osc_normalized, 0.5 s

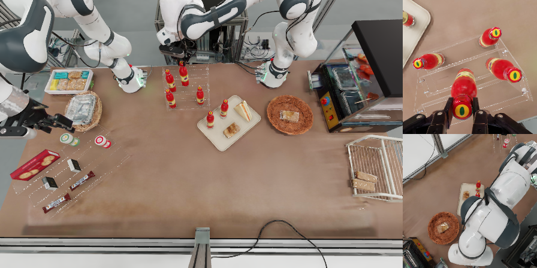R 105 -627 316, 2 0 -100, -29 -96 -1, 29. Camera 843 -492 1067, -37 -3 -93, 0 100 -3

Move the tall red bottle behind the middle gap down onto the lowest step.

[0.001, 0.001, -0.003, -0.006, 0.001, 0.000, 1.00]
